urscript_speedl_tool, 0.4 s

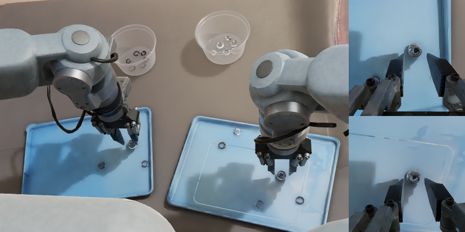R 54 831 352, 0 100 0, 99 0 -11, 27. L -248 832 444, 0 100 0, 99 0 -10, 28. Camera 860, -16 85 51, 98 18 0

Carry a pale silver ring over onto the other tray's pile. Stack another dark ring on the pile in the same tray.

speedl(in_tool([-0.042, 0.029, -0.013, 0.00, 0.00, 0.00]), a=5) # right
rq_move(181) # right
speedl(in_tool([0.002, 0.162, -0.030, 0.00, 0.00, 0.00]), a=5) # left
rq_move(182) # left
